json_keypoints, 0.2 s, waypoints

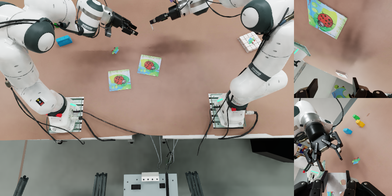R 477 -52 227, -16 93 -34, 61 -18 -77, 38. L 435 48 202, -14 -82 -55, 91 11 -40, 69. Camera -300 -1 1165, 30 0 -96, -3 -100 -1
{"right": {"points": [496.0, -163.5, 268.0, 459.5, -47.0, 249.3, 495.2, -57.6, 204.4]}, "left": {"points": [452.3, 147.1, 268.0, 475.5, 53.3, 184.1, 395.0, 43.5, 219.6]}}

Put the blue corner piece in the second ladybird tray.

{"right": {"points": [494.6, -146.0, 234.6, 474.5, -25.5, 241.7, 506.6, -27.6, 206.4]}, "left": {"points": [472.9, 142.5, 234.3, 497.6, 30.6, 177.6, 429.3, 22.3, 233.0]}}
